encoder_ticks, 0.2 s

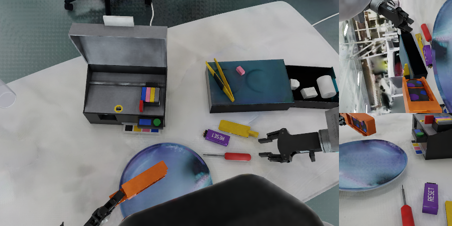R joints -13 89 -77 -65 100 89 -109, 208 -305 54, 34 71 -62, 89 -45 -2, 35. L joints 6 -81 157 77 167 -59 -93, 205 94 125, 51 -86 -7, 5 12 -99, 10. Camera 101 10 725, 40 -14 -91, -34 -94 0
1899,3057,1173,1306,3185,3062,807,35,2119,1126,3838,2924,3944,1371,986,10

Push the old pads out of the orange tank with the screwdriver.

1921,3064,1178,1413,3217,3108,713,36,2104,1118,3855,2908,3940,1359,1089,0
